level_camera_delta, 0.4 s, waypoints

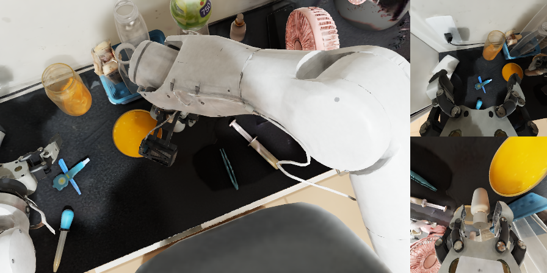R -62 831 258, 0 100 0, -92 0 39, 66. L -325 687 160, -17 58 80, 97 -3 23, 120. Camera 887, 0 97 25, 100 0 0

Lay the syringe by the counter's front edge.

R502440498499497501501
